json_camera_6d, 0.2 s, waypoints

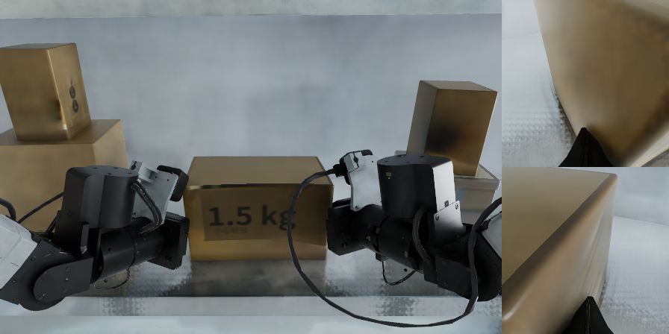R 126 70 567, -35 -10 93, 93 -16 33, 0. L -105 94 568, 40 -4 91, 90 16 -39, 0. Camera 369, -1 -92 -40
{"right": {"position": [0.126, 0.070, 0.567], "rotation": [-0.119, -0.982, -0.148, 0.928, -0.163, 0.335], "gripper": 0.000}, "left": {"position": [-0.105, 0.094, 0.568], "rotation": [0.134, -0.986, -0.100, 0.905, 0.163, -0.394], "gripper": 0.000}}

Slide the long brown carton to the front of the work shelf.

{"right": {"position": [0.089, 0.079, 0.522], "rotation": [-0.101, -0.981, -0.166, 0.860, -0.170, 0.482], "gripper": 0.000}, "left": {"position": [-0.075, 0.085, 0.527], "rotation": [0.115, -0.982, -0.150, 0.843, 0.176, -0.508], "gripper": 0.000}}
